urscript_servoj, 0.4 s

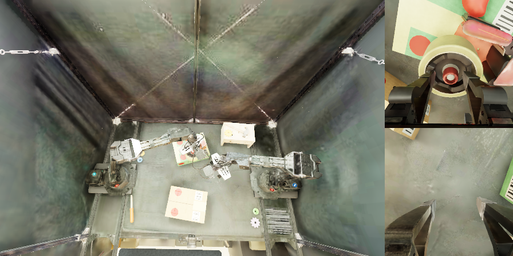R joints -12 -7 31 11 55 -46, 39 -130 123, -11 21 -97, 88 47 0, 54. L joints 22 24 -17 -9 80 74, 153 11 155, -12 -9 -99, 62 -78 -1, 40. Camera -175 8 1137, 44 0 -90, 2 -100 1
servoj([-0.2175, -0.1238, 0.5354, 0.1955, 0.9598, -0.8023]) # right
rq_move(3) # right
servoj([0.3758, 0.4122, -0.2981, -0.1585, 1.4045, 1.2888]) # left
rq_move(68) # left

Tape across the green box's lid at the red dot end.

servoj([-0.1591, -0.1098, 0.5201, 0.1909, 0.9626, -0.7482]) # right
rq_move(0) # right
servoj([0.3530, 0.3561, -0.2731, -0.1571, 1.4216, 1.2028]) # left
rq_move(62) # left
